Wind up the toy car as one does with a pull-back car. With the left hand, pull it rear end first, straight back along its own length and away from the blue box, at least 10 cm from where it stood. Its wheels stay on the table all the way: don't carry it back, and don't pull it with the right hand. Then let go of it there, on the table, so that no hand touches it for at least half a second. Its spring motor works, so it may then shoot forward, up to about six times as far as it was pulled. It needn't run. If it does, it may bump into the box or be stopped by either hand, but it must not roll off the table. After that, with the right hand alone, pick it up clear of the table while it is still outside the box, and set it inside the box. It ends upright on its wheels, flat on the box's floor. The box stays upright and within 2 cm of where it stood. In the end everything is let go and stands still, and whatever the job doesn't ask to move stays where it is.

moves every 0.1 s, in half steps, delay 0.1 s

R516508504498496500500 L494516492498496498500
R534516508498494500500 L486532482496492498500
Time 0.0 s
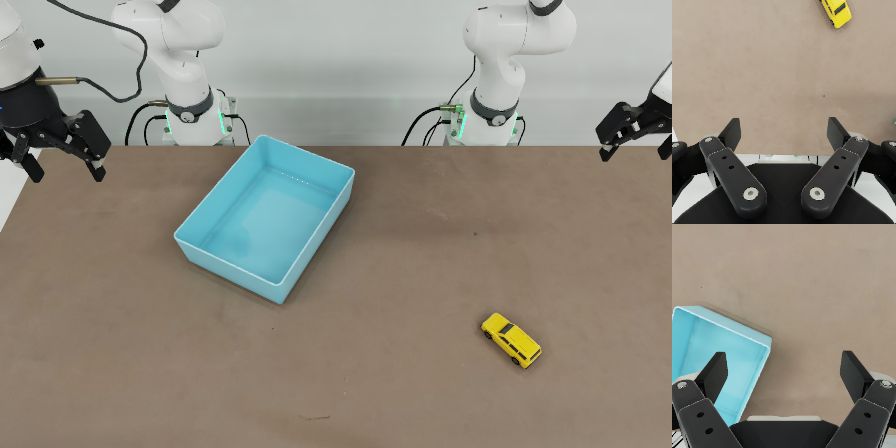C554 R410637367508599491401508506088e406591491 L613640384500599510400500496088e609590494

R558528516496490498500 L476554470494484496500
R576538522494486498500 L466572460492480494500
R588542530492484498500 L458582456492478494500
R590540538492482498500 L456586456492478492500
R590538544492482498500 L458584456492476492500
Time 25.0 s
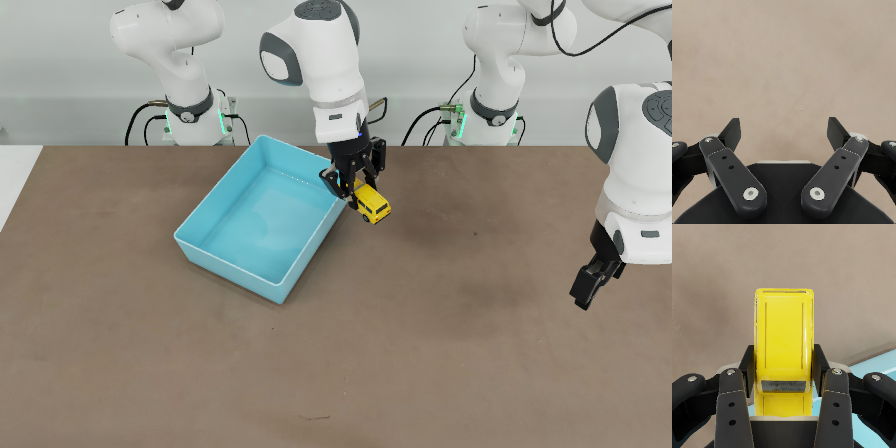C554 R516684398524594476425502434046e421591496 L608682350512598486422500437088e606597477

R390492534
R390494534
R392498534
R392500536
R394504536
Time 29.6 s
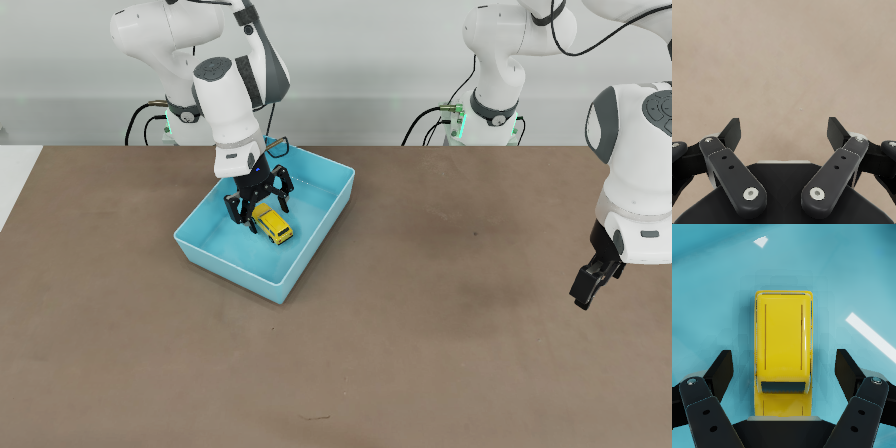C554 R468719411523594474424500435084e413588507 L608682350512598486422501437088e606597477

R490360496
R478330496
R458320490
R444326486500502506500
R428340476500502508500
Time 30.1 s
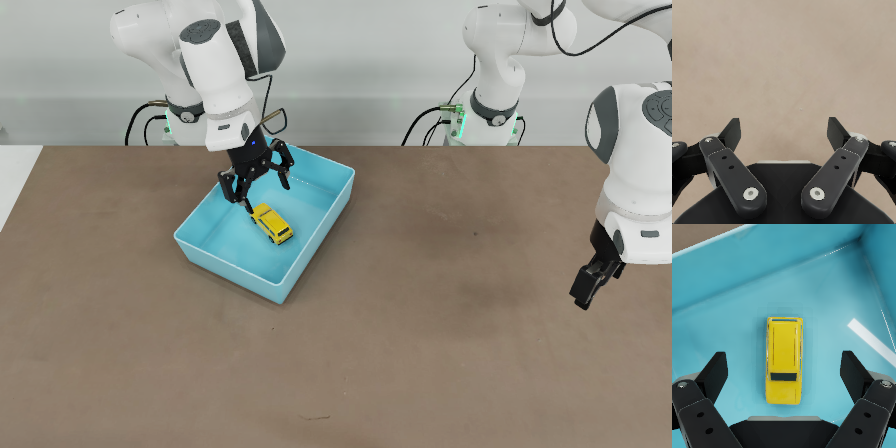C554 R470699408526593475425502434088e409587519 L608682350512598486422501437088e606597477

R418354464500504508500
R430404472500502508500
R448450482502502508500
R464486494502500510500
R474504502502500510500
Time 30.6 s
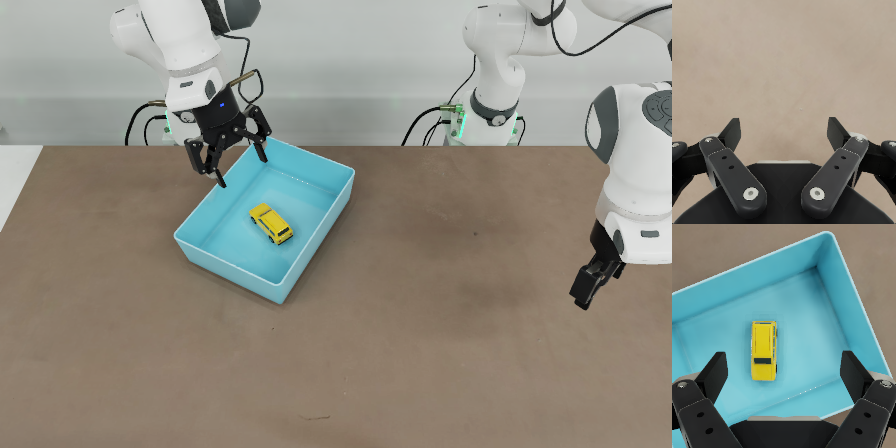C554 R462674403527593473425503434088e404588529 L608682350512598486422501437088e606597477

R476504502502500510500
R476504502502502510500
R480504502502502508500
R486500500502504506500
R494498500
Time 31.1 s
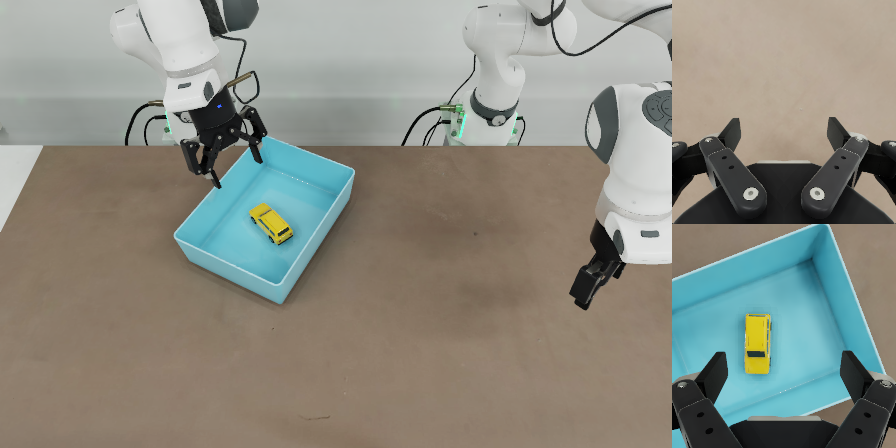C554 R459675403523594474425500434088e404588529 L608682350512598486422501437088e606597477

R500496500
R504496500
R504498500
hold
hold
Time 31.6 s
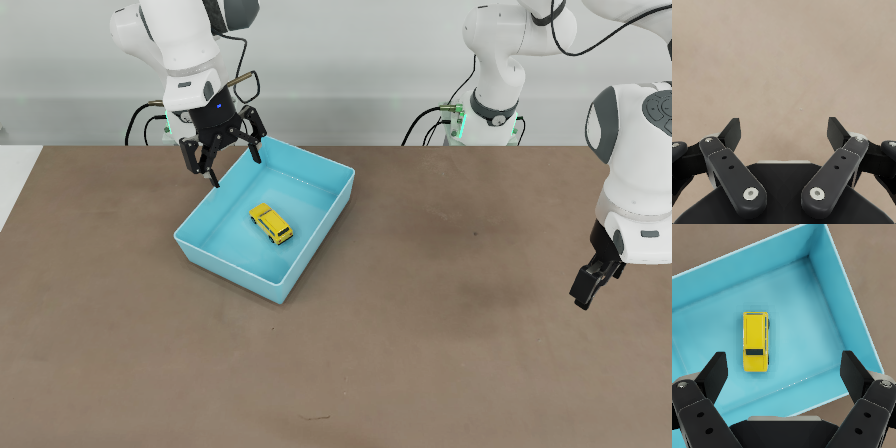C554 R459674403522594474424500435088e404588529 L608682350512598486422501437088e606597477

hold
hold
hold
hold
hold
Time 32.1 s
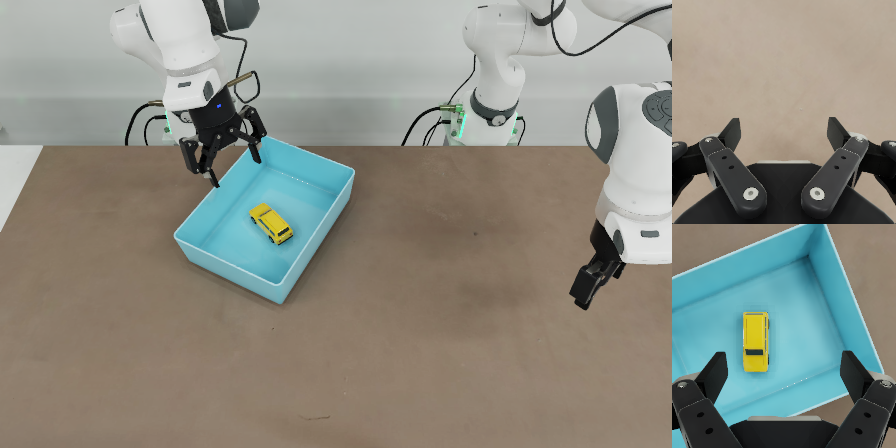C554 R459674403522594474424500435088e404588530 L608682350512598486422501437088e606597477

hold
hold
hold
hold
hold
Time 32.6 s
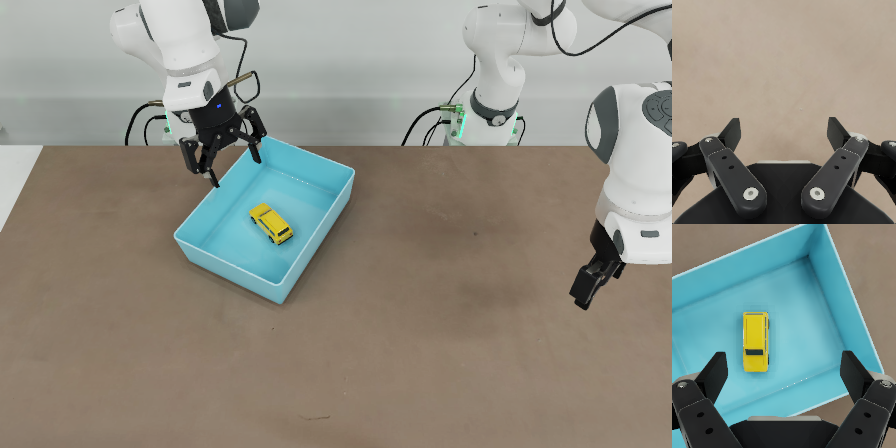C554 R459674403522594474424500435088e404588530 L608682350512598486422501437088e606597477

hold
hold
hold
hold
hold
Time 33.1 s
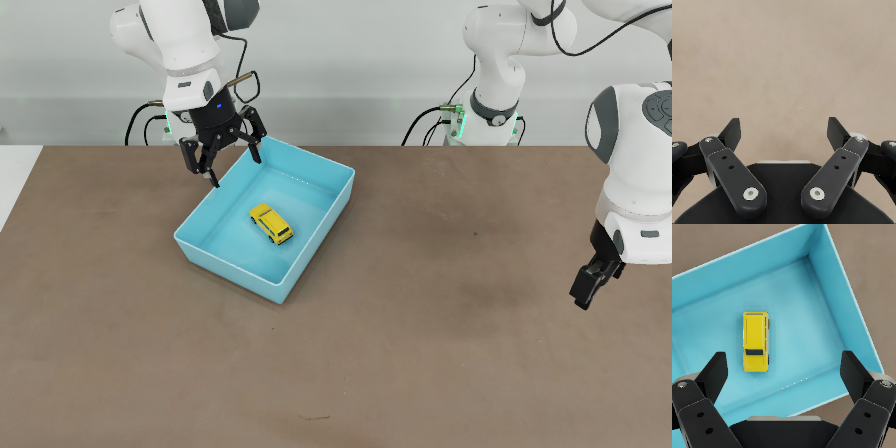C554 R459674403522594474424500435088e404588530 L608682350512598486422501437088e606597477

done
